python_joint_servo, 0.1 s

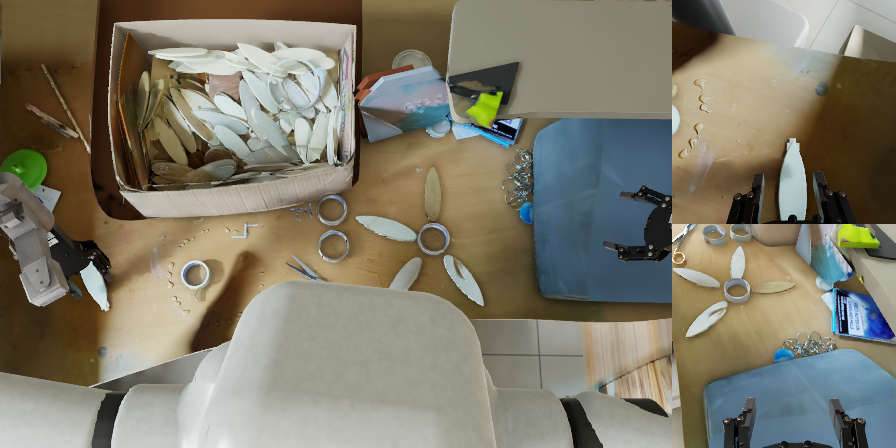R joints 51 112 -84 -101 44 -26 51, 284 -408 152, 36 61 -71, 93 -33 18, 69. L joints -97 81 130 -90 -3 -57 -70, 203 401 39, -42 -27 -87, -52 85 -1, 47. Camera 52 6 1021, 25 0 -97, 1 -100 0
right.servo_j([0.897, 1.950, -1.473, -1.764, 0.774, -0.449, 0.888])
right.gripper.move(0.069)
left.servo_j([-1.685, 1.419, 2.276, -1.578, -0.056, -0.999, -1.223])
left.gripper.move(0.047)

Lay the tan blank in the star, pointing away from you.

right.gripper.move(0.070)
left.servo_j([-1.677, 1.415, 2.278, -1.563, -0.052, -1.011, -1.214])
left.gripper.move(0.048)
